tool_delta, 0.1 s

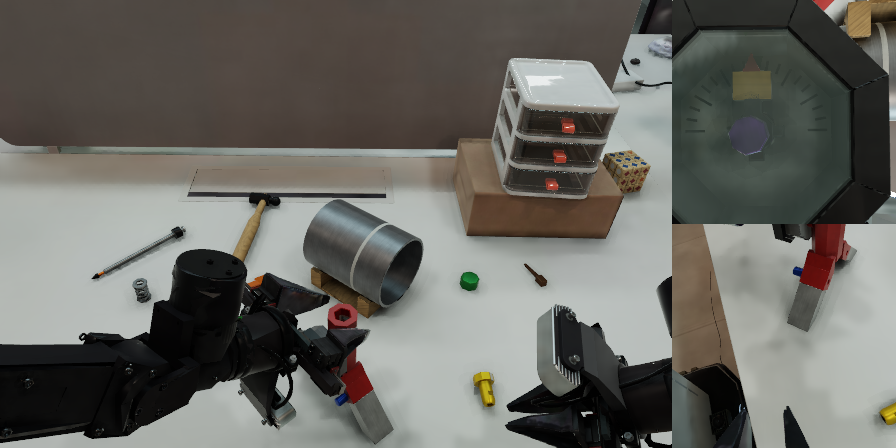R 177 475 288, -77 60 22, 28 0 96, 18. L 3 461 399, 71 40 58, -63 0 77, 63. Camera 606, 0 63 77, 100 0 0

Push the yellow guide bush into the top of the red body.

R497510505497491511522 L502500493500501500501
